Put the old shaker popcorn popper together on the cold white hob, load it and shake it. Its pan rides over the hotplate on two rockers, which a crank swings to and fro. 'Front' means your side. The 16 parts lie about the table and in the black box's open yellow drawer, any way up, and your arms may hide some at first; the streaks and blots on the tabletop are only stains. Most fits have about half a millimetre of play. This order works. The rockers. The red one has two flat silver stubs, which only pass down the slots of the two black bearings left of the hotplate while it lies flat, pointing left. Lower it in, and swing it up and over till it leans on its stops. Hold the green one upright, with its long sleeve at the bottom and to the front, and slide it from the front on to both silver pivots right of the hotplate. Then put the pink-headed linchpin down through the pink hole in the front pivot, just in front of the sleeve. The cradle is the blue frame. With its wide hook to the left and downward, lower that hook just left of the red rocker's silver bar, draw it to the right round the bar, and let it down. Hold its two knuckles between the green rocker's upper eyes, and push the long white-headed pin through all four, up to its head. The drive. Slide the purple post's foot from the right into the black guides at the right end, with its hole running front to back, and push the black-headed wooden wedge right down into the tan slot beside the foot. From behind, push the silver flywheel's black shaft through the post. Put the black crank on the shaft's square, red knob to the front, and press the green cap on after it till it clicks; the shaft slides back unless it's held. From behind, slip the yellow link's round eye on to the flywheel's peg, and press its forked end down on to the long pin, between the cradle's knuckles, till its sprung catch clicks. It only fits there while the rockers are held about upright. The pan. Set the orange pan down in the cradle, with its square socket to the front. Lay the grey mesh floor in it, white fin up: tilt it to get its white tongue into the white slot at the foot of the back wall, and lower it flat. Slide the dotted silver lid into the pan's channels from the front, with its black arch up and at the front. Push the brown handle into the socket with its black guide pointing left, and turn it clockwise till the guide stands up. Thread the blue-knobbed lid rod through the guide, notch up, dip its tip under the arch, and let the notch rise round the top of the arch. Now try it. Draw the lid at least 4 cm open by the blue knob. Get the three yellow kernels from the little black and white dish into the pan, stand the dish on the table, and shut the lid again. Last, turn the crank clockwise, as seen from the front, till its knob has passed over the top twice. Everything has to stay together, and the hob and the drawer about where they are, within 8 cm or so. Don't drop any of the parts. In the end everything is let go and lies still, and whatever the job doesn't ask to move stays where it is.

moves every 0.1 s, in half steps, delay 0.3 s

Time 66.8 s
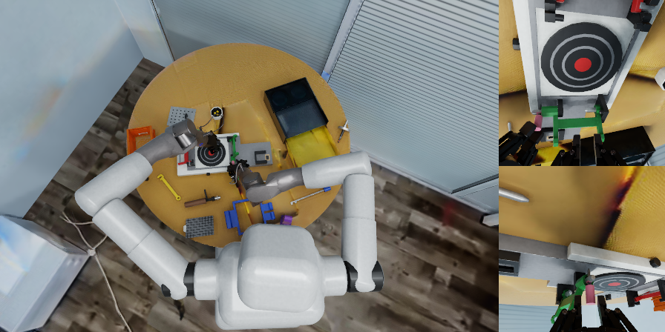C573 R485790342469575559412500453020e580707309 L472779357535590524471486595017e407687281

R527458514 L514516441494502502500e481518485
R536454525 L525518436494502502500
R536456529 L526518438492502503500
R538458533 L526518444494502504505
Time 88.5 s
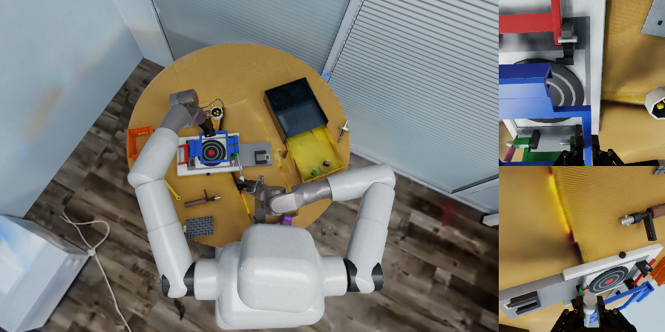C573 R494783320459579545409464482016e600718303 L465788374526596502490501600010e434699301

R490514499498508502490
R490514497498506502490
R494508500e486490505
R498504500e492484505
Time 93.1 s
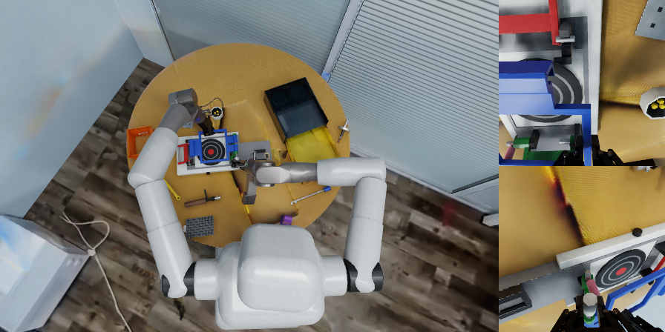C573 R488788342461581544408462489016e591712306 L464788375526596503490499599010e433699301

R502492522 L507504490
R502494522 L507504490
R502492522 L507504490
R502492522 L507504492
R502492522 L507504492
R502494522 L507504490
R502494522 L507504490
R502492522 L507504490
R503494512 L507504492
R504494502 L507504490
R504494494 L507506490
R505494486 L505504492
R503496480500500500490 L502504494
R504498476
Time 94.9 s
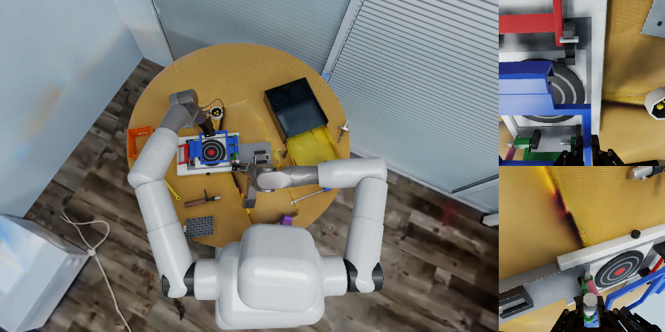C573 R489787339462580546408462490016e592712306 L465788374526596502490501600010e433699301

R502500472
R502500474498498500490
R502502474
R502502472
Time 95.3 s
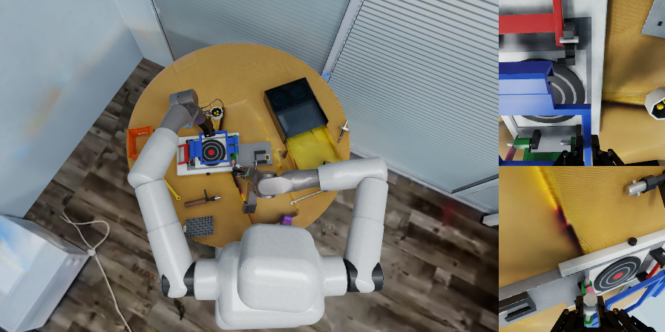C573 R489787334462580546408462490016e592712306 L465788374526596502490501600010e433699301

R502502470
R502502472
R502502474
R502502476
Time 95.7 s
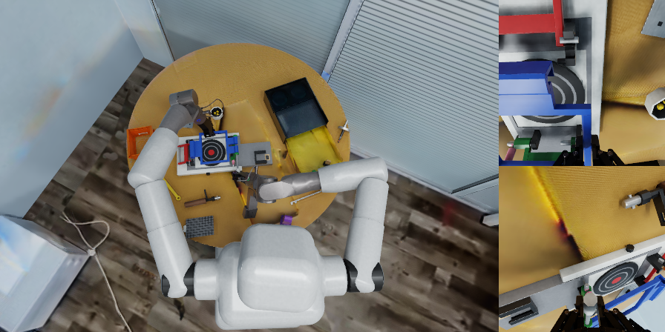C573 R490788329462581545408462490016e593712306 L465789374526596502490501600010e433699301

R501502480
R501502480498498498490
R499502480
R499502480
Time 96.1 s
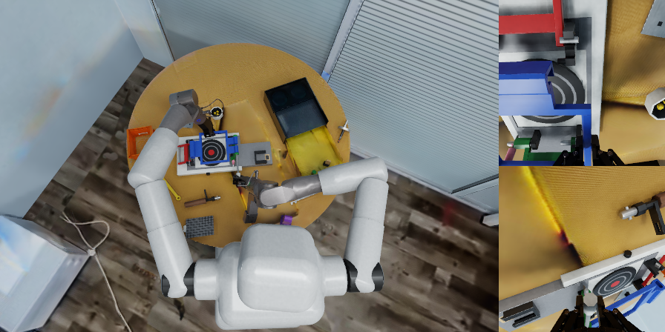C573 R490788325462581545408462490016e593713306 L465789374526596502490501600010e433699301

R499502484
R501502490
R502502496
R502502496
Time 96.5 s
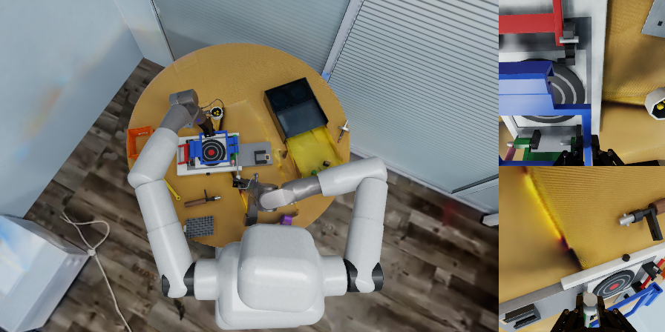C573 R490788323462581545408462490016e592713306 L465789374526596502490501600010e433699301

hold
hold
hold
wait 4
R500498498
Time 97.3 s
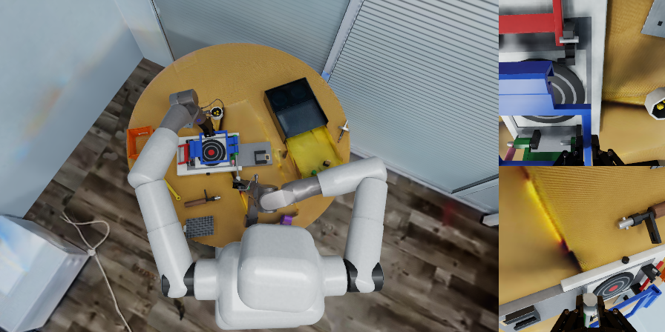C573 R490788322462581544408462490016e592713306 L465789374526596502490501600010e433699301

R498498496498502500490
R496496500
R496496506
R495498512
R495498514
R497496516
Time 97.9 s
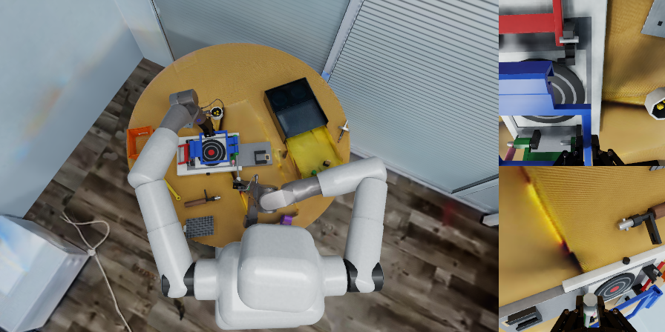C573 R490788321463582544408463491016e592713306 L465789374526596502490501600010e433699301

R497496518e496486502
R497496520e498486502
R499496520
R497496512
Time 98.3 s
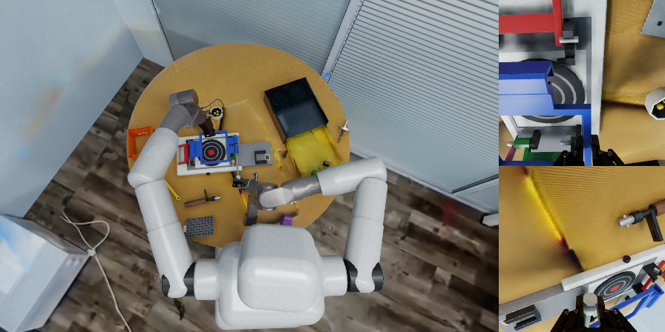C573 R490788323463582543408463491016e592713306 L465789374526596502490501600010e433699301

R498496506
R496496504
R496496504
R498496504
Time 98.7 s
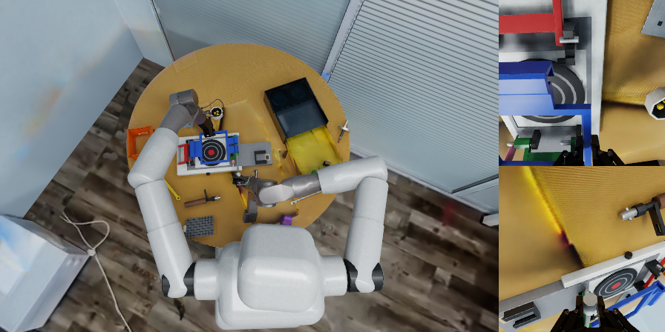C573 R490788326463582543408463491016e592711306 L465789374526596502490501600010e433699301

R498496502
R496496502
R496496502
R498496502
R498496502
R496496502
R496496502
R498496502
R497496516
R494496528
R495496538
R495496538500500500490
R495496538
R495496536
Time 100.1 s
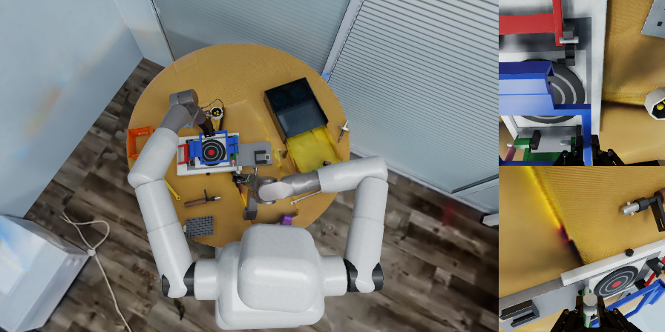C573 R490788329463582543408463491016e592711306 L465789374526596502490501600010e433699301

R495498536498500500490
R495498536
R497496540
R498496534
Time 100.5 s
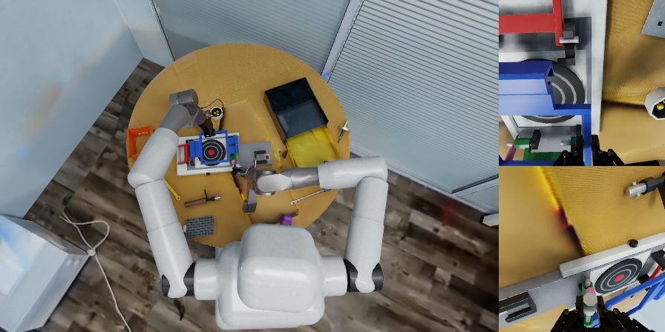C573 R489788335463583542407463491016e592711306 L465788374526596502490501600010e433699301

R498496530
R498496528
R498496526
R498496526
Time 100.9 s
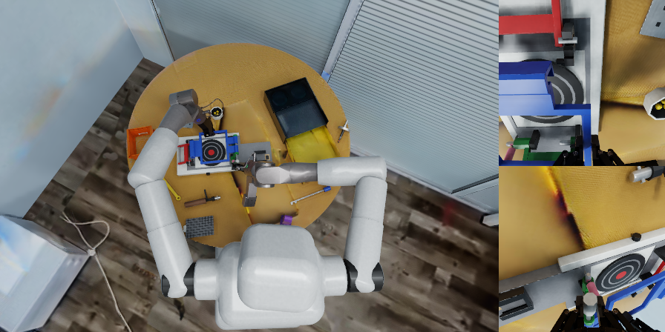C573 R489788340463583541407463490016e591710307 L465788374526596502490501600010e433699301

R499496520
R498496524
R500496528
R500496528
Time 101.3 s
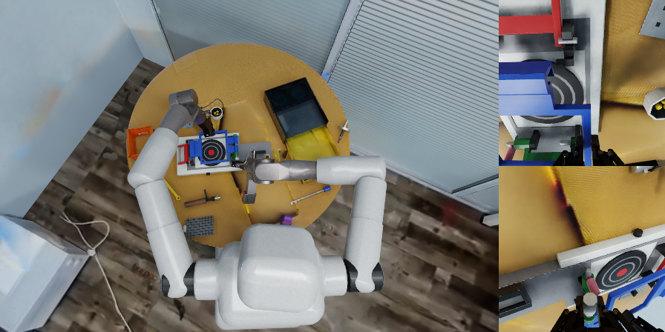C573 R488788342463583541407464490016e590710307 L465788374526596502490501600010e433699301

R500496526 L504500498
R500496524 L504500498
R502496522 L506500498
R502498522 L506500496
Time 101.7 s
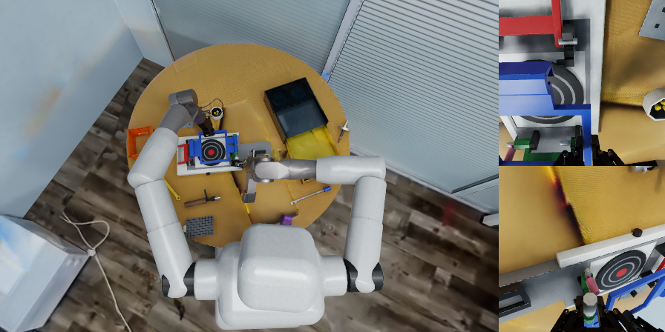C573 R488788343463584540407464490016e590710307 L464788375526597502490500599010e433699301

R502498522 L506502496
R502496522 L506502496
R502496522 L506500496
R502498522 L506502496
R502498522 L506502496
R502496522 L506502496
R502496522 L506502496
R502498522 L506500496
R503498512502502502490 L506500496
R504498502 L506502496
R504498494 L506502496
R505498486 L506500498
R503498482
R502498478
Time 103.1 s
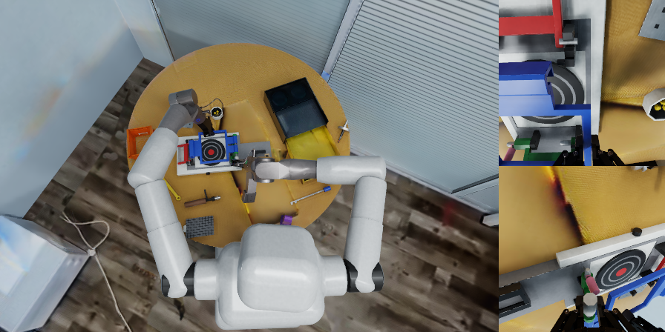C573 R488788343462583541408463490016e590710307 L464788374526597502490501599010e433699301

R502498476
R502500474
R500500476
R500500476
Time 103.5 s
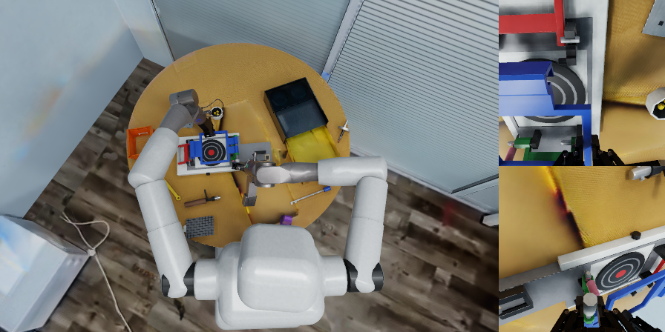C573 R489788340462583542408463491016e591710307 L465788374526596501490501600010e434699301

R500500474
R500500474
R500500474498498498490
R500500474
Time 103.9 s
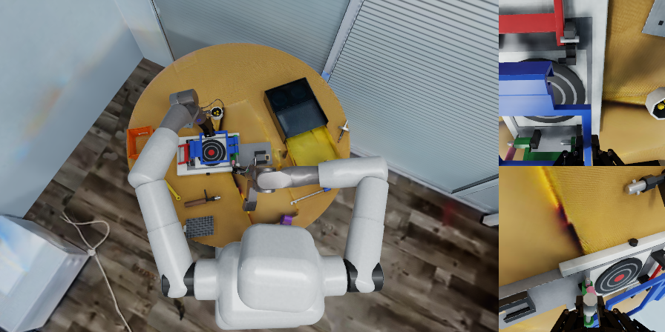C573 R489788335463583542408463491016e592710306 L465788374526596501490501600010e434699301

R498500474
R498500474
R498500474
R498500474
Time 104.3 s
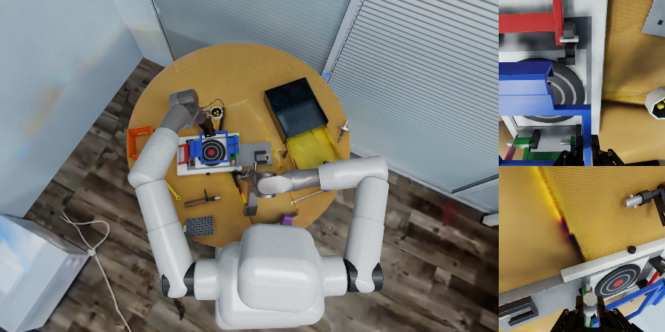C573 R490788331463583541407464491016e592711306 L465788374526596501490501600010e434699301

R497500482
R497500484
R497500482
R497500482
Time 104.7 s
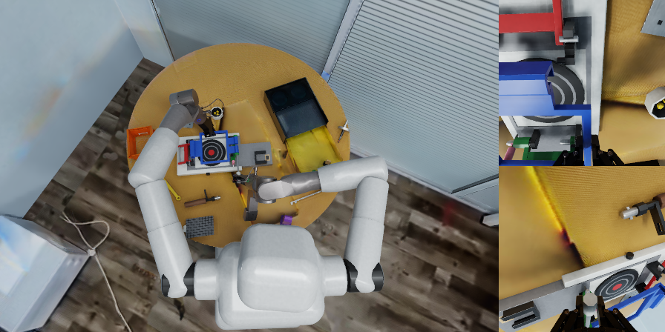C573 R490788326463584541407464491016e592711306 L465788374526596502490501600010e434699301

R497500482
R499500482
R499500482
R499500488
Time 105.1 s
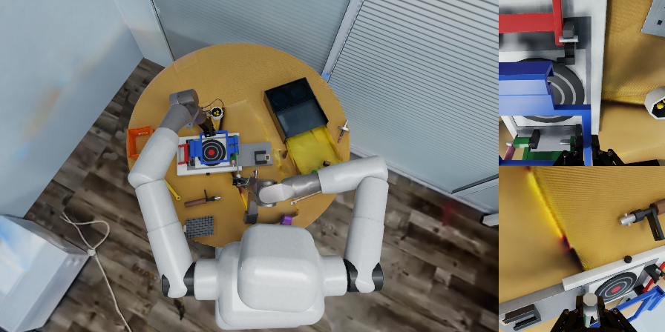C573 R490788324463584541407464491016e592711306 L465788374526596502490501600010e434699301

R496500496
hold
hold
hold
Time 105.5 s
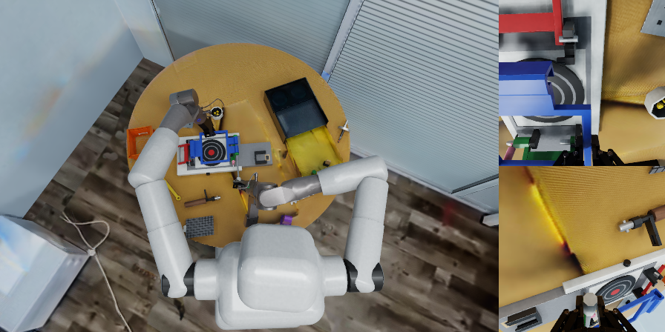C573 R490788321463584541407464491016e592711306 L465788374526596502490501600010e434699301

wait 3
R500500494
R503502488498502500490
R503502492
R500502500
R500500506
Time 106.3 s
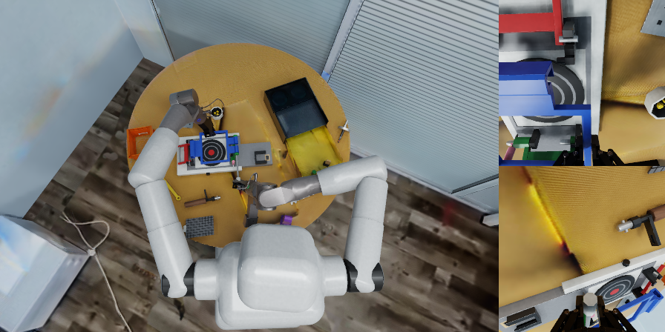C573 R490788321463584541407464491016e592711306 L465788374526596502490501600010e434699301

R497500508
R499498510
R499498512
R499498516
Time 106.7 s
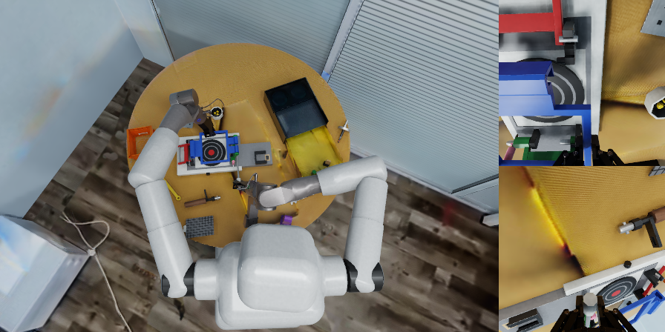C573 R490788321464584540407464491016e592711306 L465788374526596502490501600010e434699301

R501496520
R501494520e500488502
R500492526e500488500
R502492532
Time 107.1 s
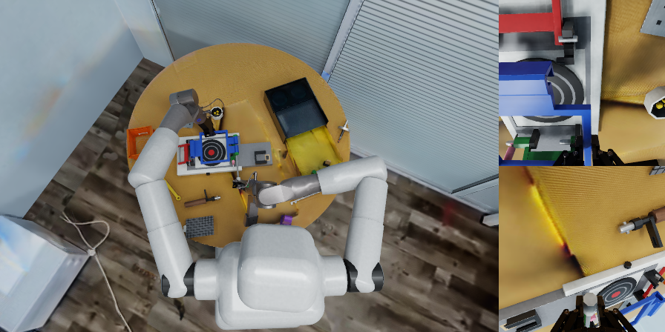C573 R490789321463585539407464491016e592711306 L465788374526596502490501600010e434699301

R502492530
R502490528504504502490 L500502496
R502490526506504502490 L500502496
R502490526506504500490 L502502496
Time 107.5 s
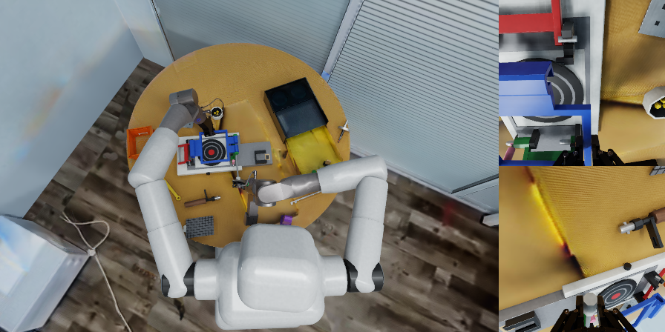C573 R490789322463585538407464490016e591710307 L465788375526596502490500599010e434699301

R502490526506506500490 L502502496
R502490526504506502490 L502502496
R502490526504504502490 L502502496
R502490526504504502490 L502502496
